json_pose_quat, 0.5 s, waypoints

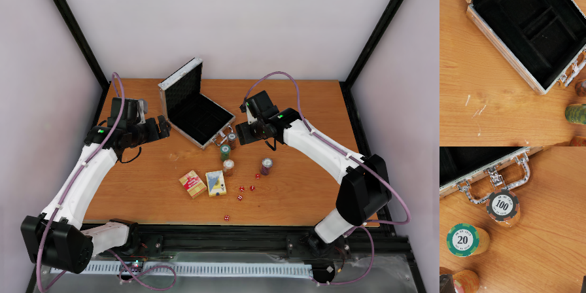R 343 -81 186, 48 26 -84, 40 -92 -6, 67. L 316 223 229, 62 -25 -74, 8 -92 38, 89. Camera -175 4 934, 52 1 -85, 1 -100 -1
{"right": {"position": [0.343, -0.081, 0.186], "rotation": [0.086, -0.940, -0.186, -0.273], "gripper": 0.067}, "left": {"position": [0.316, 0.223, 0.229], "rotation": [0.171, 0.928, 0.101, 0.315], "gripper": 0.089}}

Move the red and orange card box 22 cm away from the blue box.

{"right": {"position": [0.263, -0.171, 0.120], "rotation": [0.047, -0.950, -0.229, -0.209], "gripper": 0.066}, "left": {"position": [0.213, 0.115, 0.119], "rotation": [-0.024, 0.952, 0.287, 0.103]}}
